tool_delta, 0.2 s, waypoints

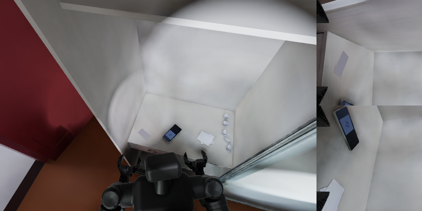R 231 1220 383, -8 37 93, 99 -5 11, 108. L -209 1209 354, 13 30 94, 99 1 -14, 108. Camera 1345, -2 85 53, 100 2 0

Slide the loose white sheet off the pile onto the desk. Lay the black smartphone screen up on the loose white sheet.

R504505519493497503493 L501524521492499503500
